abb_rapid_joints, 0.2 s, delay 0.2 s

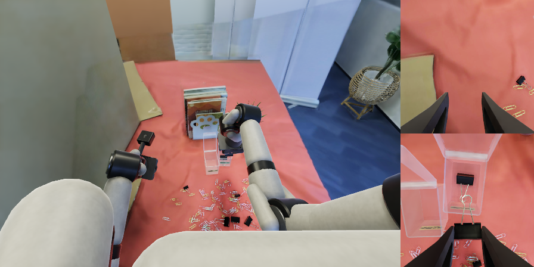R joints -1 -19 -6 -92 2 87 19, 540 -51 110, 25 3 -97, 6 -100 -1, 28. L joints 23 21 4 -139 -16 75 -36, 459 232 124, 53 -15 -84, -26 -96 1, 35. Torso joints 709. Base. Camera 65 61 693, 70 0 -71, 0 -100 0
T_ROB_R: MoveAbsJ [-1.3,-19.4,-6.4,-92.5,2.2,86.6,19.3], vmax, fine, tool0;
T_ROB_R: g_MoveTo 28.3;
T_ROB_L: MoveAbsJ [22.8,20.9,4.1,-139.1,-16.3,75.3,-36.1], vmax, fine, tool0;
T_ROB_L: g_MoveTo 35.1;
Set_torso [708.8];
Set_base [0.0,0.0,0.0];

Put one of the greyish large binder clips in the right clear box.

T_ROB_R: MoveAbsJ [-4.5,-27.6,0.8,-83.3,-6.0,82.1,19.3], vmax, fine, tool0;
T_ROB_R: g_MoveTo 17.8;
T_ROB_L: g_MoveTo 34.3;
Set_base [-0.1,0.0,0.0];
